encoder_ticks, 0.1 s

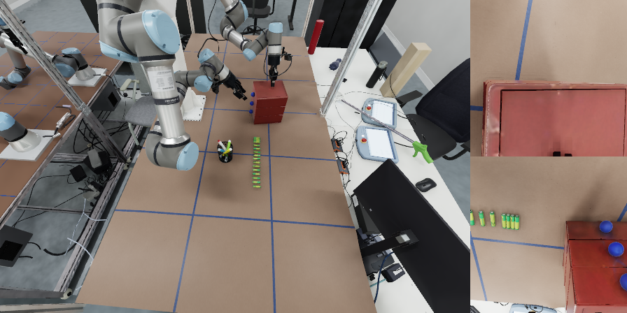R joints 20 -72 131 -91 67 -115, 423 -178 271, 63 10 -77, -15 99 0, 60. L joints -46 -145 -75 -115 -128 -81, 596 -13 232, 6 -42 -90, 14 -89 43, 8. Camera 431 -1133 1009, -4 58 -82, 100 6 0
2278,1228,3538,1016,2806,741,60,1524,396,1192,737,593,1127,8

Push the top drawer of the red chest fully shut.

2283,1216,3551,1018,2811,738,60,1524,396,1192,737,593,1127,8
